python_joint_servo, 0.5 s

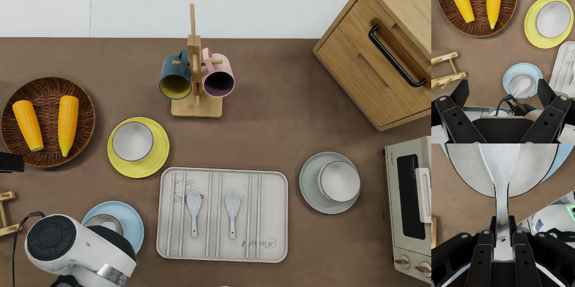R joints 41 49 30 -63 1 115 111, 304 349 117, -27 30 -91, -74 -67 0, 18. L joints 1 -7 -3 -99 -1 91 -3, 512 389 367, 0 0 -100, 5 -100 0, 88. Camera 473 10 904, 15 -2 -99, -1 -100 2
right.servo_j([0.715, 0.854, 0.527, -1.105, 0.013, 2.005, 1.938])
right.gripper.move(0.018)
left.servo_j([0.012, -0.126, -0.046, -1.725, -0.022, 1.592, -0.046])
left.gripper.move(0.088)

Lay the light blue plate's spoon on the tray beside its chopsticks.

right.servo_j([0.490, 0.474, 0.579, -1.546, 0.062, 1.954, 1.684])
right.gripper.move(0.000)
